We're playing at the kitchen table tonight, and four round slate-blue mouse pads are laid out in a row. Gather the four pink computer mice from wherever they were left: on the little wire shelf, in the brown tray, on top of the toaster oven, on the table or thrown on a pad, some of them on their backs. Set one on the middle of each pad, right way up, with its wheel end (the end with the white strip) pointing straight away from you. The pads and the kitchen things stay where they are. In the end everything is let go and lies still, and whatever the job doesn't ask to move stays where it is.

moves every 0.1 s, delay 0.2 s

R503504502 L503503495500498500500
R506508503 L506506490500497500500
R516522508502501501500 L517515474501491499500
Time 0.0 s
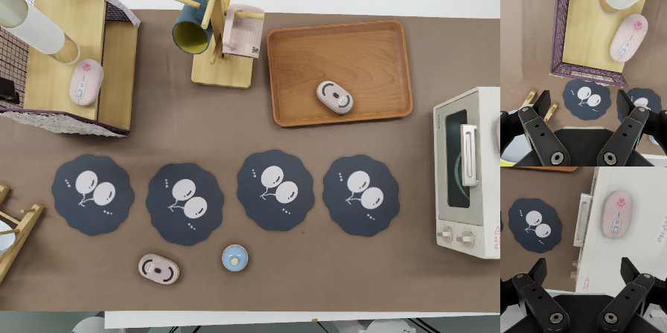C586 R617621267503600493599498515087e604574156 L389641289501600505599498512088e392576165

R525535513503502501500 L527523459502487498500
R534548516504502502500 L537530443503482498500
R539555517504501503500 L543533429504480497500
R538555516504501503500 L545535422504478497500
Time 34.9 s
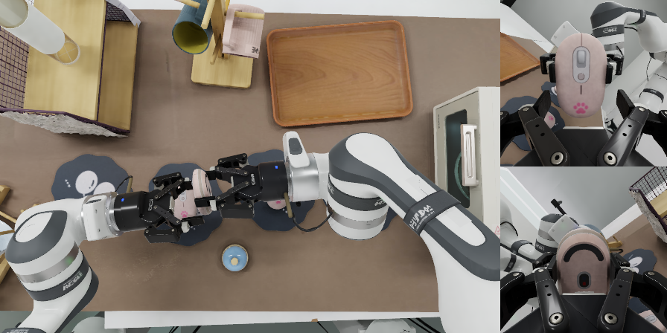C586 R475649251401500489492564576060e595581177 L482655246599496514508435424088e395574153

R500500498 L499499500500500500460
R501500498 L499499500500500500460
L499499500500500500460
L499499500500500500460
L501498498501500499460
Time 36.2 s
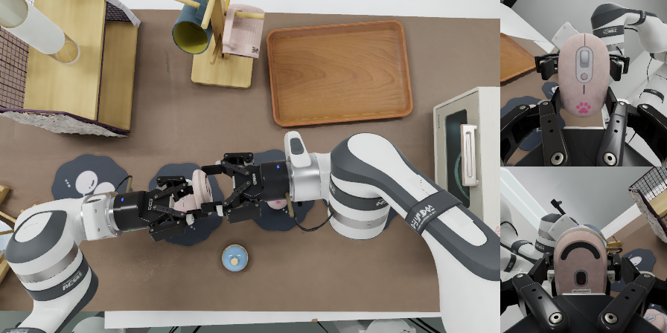C586 R476649251401500490492564576088e595580174 L481655246599496515509435424059e394574152

R570494472502499471500 L432526492480498529490
R579491464503499462500 L424528490476495535490
R584489458504500457500 L422527488476492538490
R585488455505502455500 L421529488476489539490
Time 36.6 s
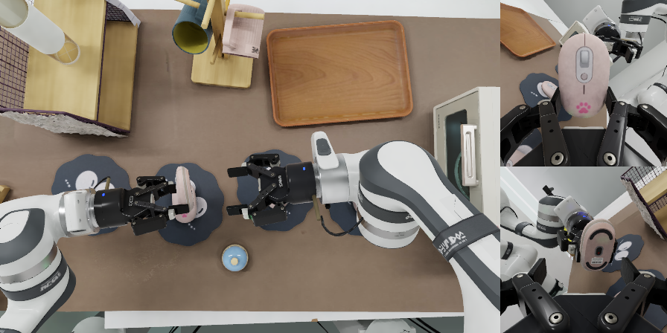C586 R493650247403520488503563578088e592576158 L466665247597522513525426437059e393574147

R585488455505503456500 L421533488477487540490
R585489456505503457500 L422536489478484541490
R586490459505502458500 L422538490479483542490
R581490464505502461500 L422538491481481542490
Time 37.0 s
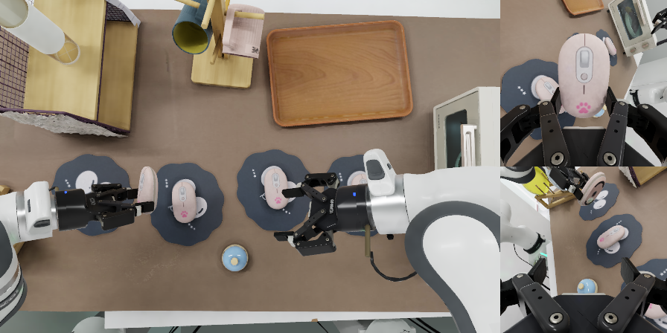C586 R521647234425565490531549581088e582578126 L441675245575565510564432465059e393574135

R577489467504502464500 L421537492483480542490
R558490476503502473500 L420536494486478542490
R543491482503502481500 L419535494488477543490
R525493490502502489500 L428537494491480538490
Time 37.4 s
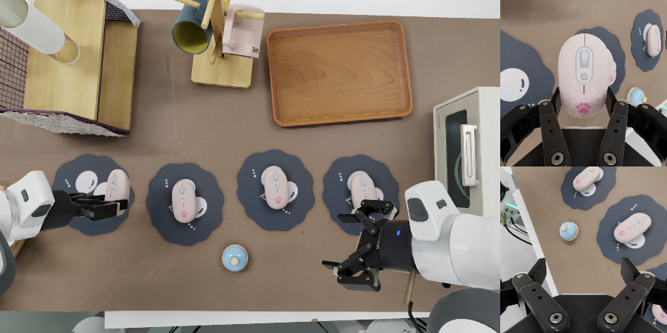C586 R540646225449586493545533583088e577584111 L422686244544589506589457488059e397574133

R516494495500502494500 L436540495494482534490
R510494497500501496500 L454543497496488523490
R508494499 L468546498498493515490
R507493499 L480540500499497508490
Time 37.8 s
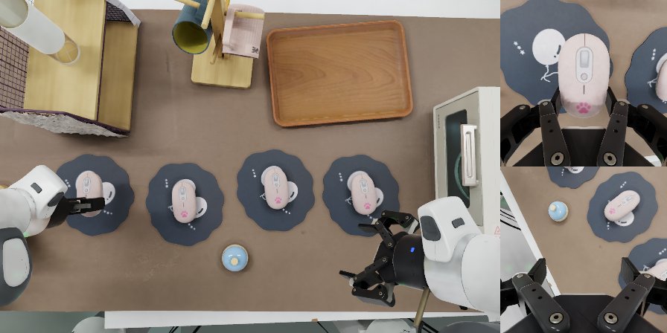C586 R545646223457590495548528583088e574587107 L404697242509600504599491510059e402574136

R506493499 L486534501499499505490
R504492499 L488523501499499504490
R502492499 L489515501500500504490
R500494499 L490508501500500504490
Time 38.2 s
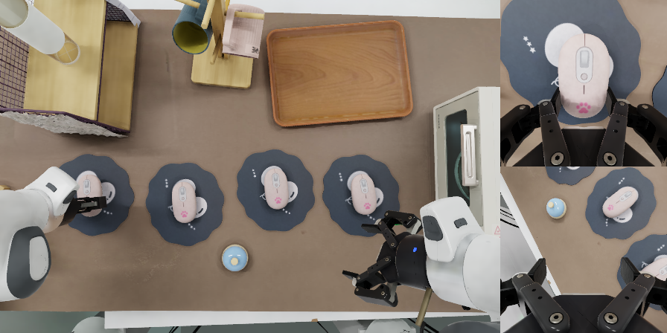C586 R547645223458591495549527583088e574587107 L403706242506600503599494512059e402574142

R498496499 L490505501500500504490
R498499499 L489503501500500504490
L489503501500500504490
R499501499 L489503501500500504490
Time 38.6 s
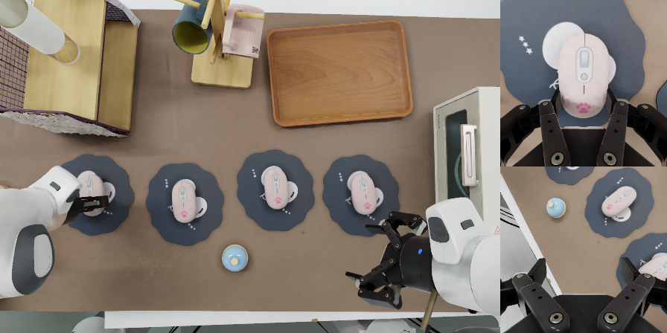C586 R547643223458591496549527583088e574587107 L403707242506600502599494513059e402574144

L489503501500501504490
L492503501
L495503501
L498502500
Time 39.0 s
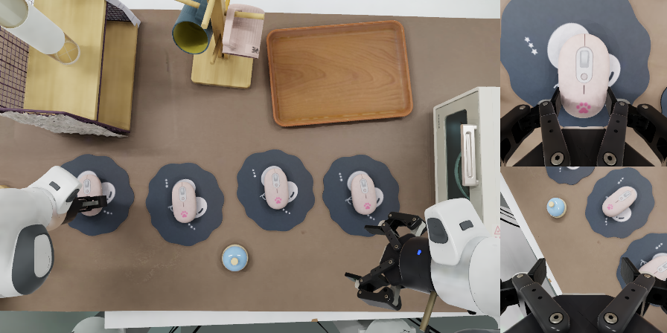C586 R547644223459591495549527583088e575587106 L401707242503600502599496512059e402574144

hold
hold
hold
hold
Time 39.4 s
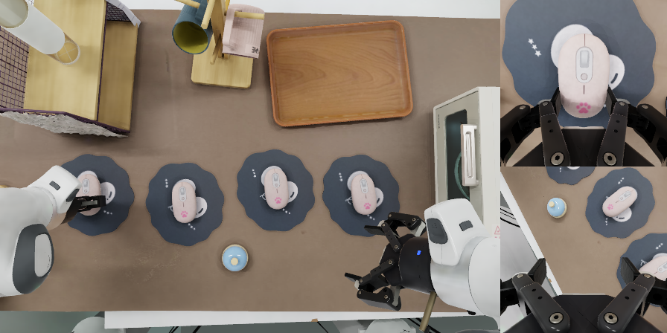C586 R547643223459591495549527583088e575587106 L400708243503600502599497512059e402574145

L500501500500500500529
L500502500500500500529
L500503500500500500529
L500503499500500500521
L500498499500500500508
